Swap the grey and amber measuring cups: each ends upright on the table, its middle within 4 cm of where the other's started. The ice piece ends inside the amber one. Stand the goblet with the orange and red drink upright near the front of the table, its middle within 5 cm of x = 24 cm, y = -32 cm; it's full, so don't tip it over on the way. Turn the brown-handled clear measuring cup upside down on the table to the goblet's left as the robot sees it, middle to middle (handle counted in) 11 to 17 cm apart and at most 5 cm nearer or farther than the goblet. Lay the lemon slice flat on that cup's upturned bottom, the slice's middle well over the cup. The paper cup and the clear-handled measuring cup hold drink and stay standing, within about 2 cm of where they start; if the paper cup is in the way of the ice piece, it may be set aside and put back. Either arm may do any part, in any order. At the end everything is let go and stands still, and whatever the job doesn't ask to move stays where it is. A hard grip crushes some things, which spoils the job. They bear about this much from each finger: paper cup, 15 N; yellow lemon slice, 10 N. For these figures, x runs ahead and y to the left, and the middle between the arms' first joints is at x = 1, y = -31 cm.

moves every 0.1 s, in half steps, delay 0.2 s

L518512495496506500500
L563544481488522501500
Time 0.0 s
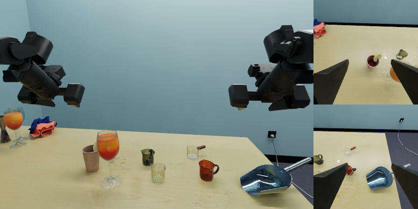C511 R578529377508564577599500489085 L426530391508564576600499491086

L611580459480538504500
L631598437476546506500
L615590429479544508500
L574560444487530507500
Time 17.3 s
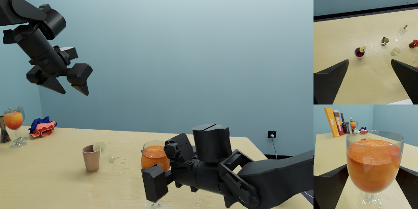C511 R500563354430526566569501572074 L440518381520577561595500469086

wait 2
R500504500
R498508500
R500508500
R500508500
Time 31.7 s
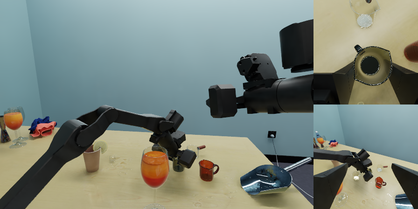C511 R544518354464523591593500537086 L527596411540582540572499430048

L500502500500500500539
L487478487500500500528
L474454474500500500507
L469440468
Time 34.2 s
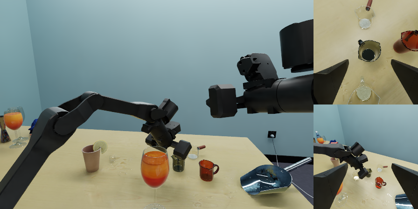C511 R544518354464523591593500537086 L521583405541581541573498431086

L492452501498482472500
L490444499497478468500
L488438497495476464500
L484432495495476460500
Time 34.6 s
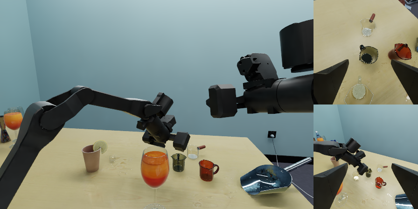C511 R544518354464523591593500537086 L520575405548575546579486440086

L481426489495476456500
L477420486492476452500
L472418480490478449500
L470418476490480447500
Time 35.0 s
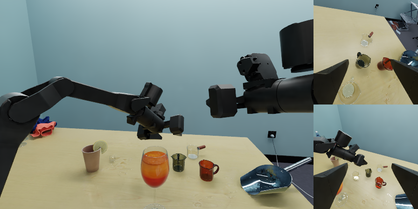C511 R544518354464523591593500537086 L516562405558561554581461456086

L464418473489480443500
L459418467487482441500
L455418459487486441500
L450420456485490439500
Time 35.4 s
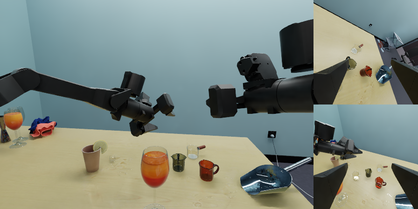C511 R544518354464523591593500537086 L510545400569540560566431472086

L450422450487494439500
L446430446485498439500
L443434440485500441500
L443440434485504441500
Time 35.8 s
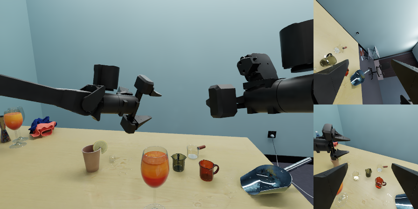C511 R544518354464523591593500537086 L501529391575515564533407483086

L442450432487508443500
L440456432488512445500
L442464430488514449500
L444468430490516453500
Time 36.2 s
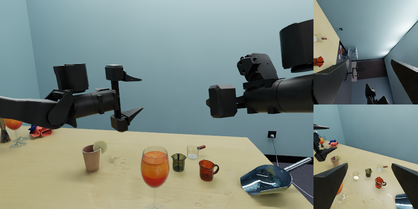C511 R544518354464523591593500537086 L490517379578489562493401492086

L448474430490518455500
L449482434491518459500
L455488435493518462500
L457494439493518466500
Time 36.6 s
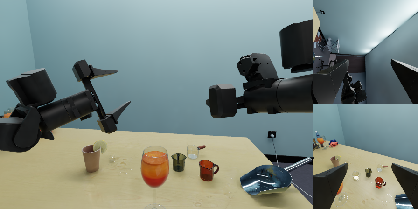C511 R544518354464523591593500537086 L479510365577468556460408502086

L461494443496520470500
L466498449496518474500
L470502456496516480500
L475502464497514482500
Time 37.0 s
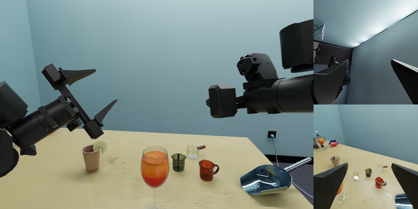C511 R544518354464523591593500537086 L471508353574452548441420512086

L482504473499510486500
L488504479499508490500
L491500487500504494500
L498500494
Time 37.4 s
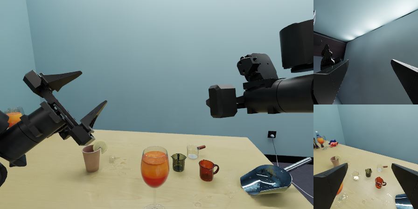C511 R544518354464523591593500537086 L467509346571445543433428518086

hold
hold
hold
hold
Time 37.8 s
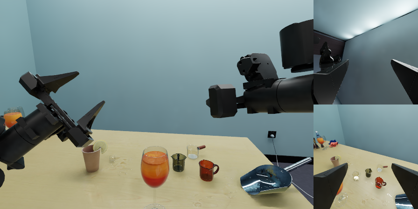C511 R544518354464523591593500537086 L466509345571443542432429520086

R498502504496502500500
R499512516490506503500
R499524532481510508500
R498542548471516510500
R499554560463522511500
R497568568459528511500
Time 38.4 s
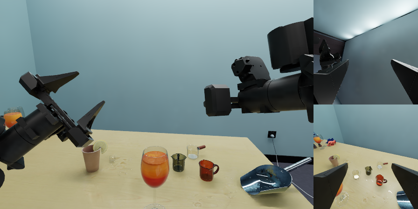C511 R543522358468531590595506532086 L466509345571443542432429520086

R498580572457532511500
R500592572455536510500
R504600572454540508500
R505610566456544503500
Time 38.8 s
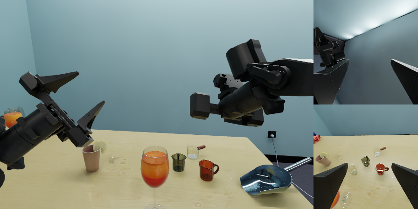C511 R543536372482554582598519508086 L466509345571443542432429520086

R507614558460544501500
R508612550464544499500
R509608541469542494500
R512600531475538492500
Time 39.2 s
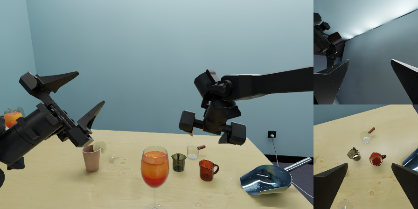C511 R544559384504576564595518473086 L466509345571443542432429520086

R510588523479532492500
R509574517483526493500
R509556511489520493500
R504532506494512496500
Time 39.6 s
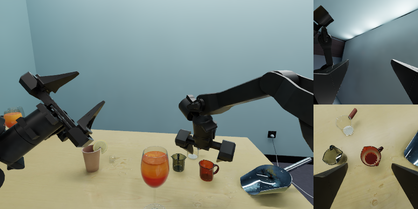C511 R546578390522585547585506448086 L466509345571443542432429520086

R500510502
hold
hold
hold
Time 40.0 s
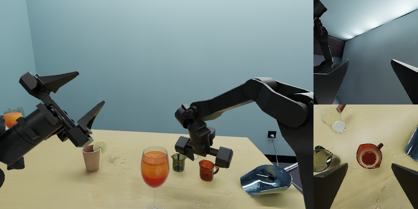C511 R547584391528587541581502442086 L466509345571443542432429520086

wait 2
R507524513
R523564536500502500500
R529580542500504500500
R518546525
R502510506
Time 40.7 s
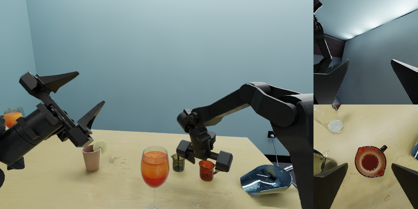C511 R550592395528587541581502441086 L466509345571443542432429520086

hold
hold
hold
hold
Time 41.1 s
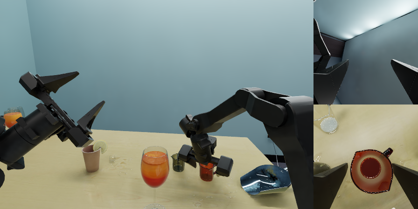C511 R551595397528587541580502441086 L466509345571443542432429520086

R498500500500500500460
R500498500500500500460
R500500500500500500473
R500500500500500500493
R492472503500494500495
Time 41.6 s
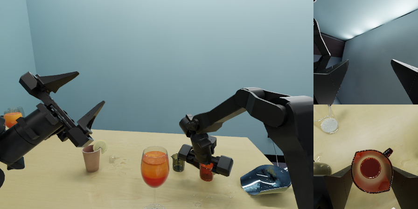C511 R551595397528587541580502441051 L466509345571443542432429520086

R486442505500490498495
R467420511500478498495
R451416518502468500505
R445416520502462500500
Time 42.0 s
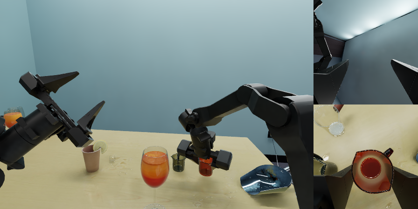C511 R549588398526587542583502445050 L466509345571443542432429520086

R445416520502460498500
R443414521502460498500
R443418521500462500500
R449426518500466500500
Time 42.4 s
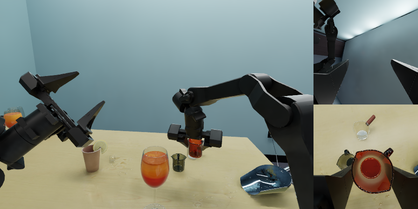C511 R538572402515586548595502468050 L466509345571443542432429520086

R457434517500470498500
R477464510500482498500
R492488503
hold
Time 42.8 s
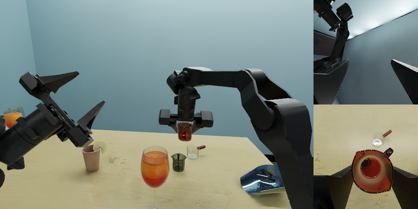C511 R529558406504586550599502490050 L466509345571443542432429520086

hold
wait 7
R490508505500496500500
R464528521500480500500
R429558540498462498500
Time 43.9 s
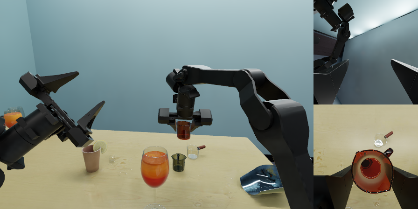C511 R528558406503586550600501491050 L466509345571443542432429520086

R402588552498446498500
R388602553500438498500
R389608547502436498500
R396604534504440500500
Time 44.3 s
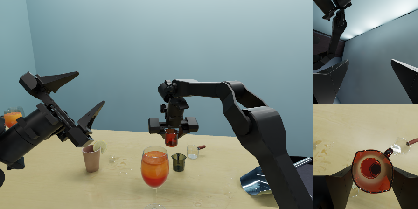C511 R514571414490587548598501519050 L466509345571443542432429520086

R418584523504452502500
R449554510502468500500
R480518504502488500500
R496502502
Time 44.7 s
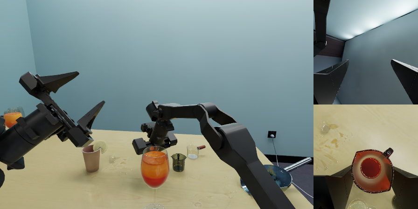C511 R495590420472586542584501554050 L466509345571443542432429520086

hold
hold
hold
hold
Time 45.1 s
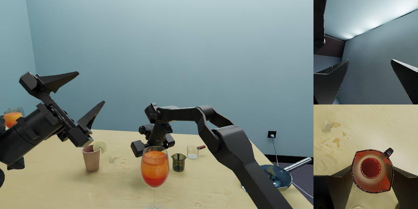C511 R494592420471586542583501556050 L466509345571443542432429520086

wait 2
R500504500
R500506500
R502506500
R500506500
R500508500
R500506500
R498510498
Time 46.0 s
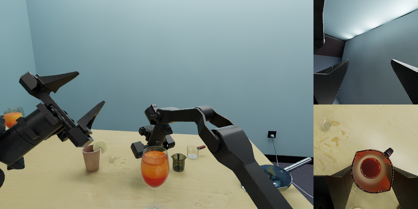C511 R494593420471586542583501556050 L466509345571443542432429520086

R498510500
R500510500
R500510500
R500510500
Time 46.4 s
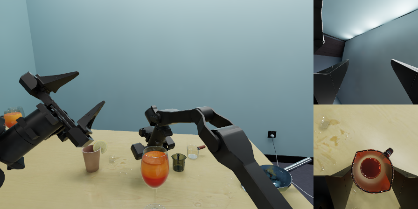C511 R494595420471586542583501556050 L466509345571443542432429520086

R500500500
R500500500
hold
hold
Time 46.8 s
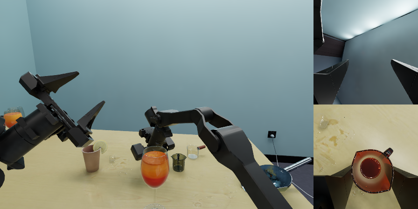C511 R494595421471586542583500556050 L466509345571443542432429520086

hold
hold
R500500498502500500536
R500498500502500500536
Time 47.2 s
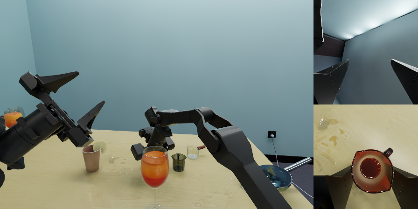C511 R494595421471586542583501556050 L466509345571443542432429520086

R509476487500500500525
R518448474
R533434463500498500500
R545428462502494502500
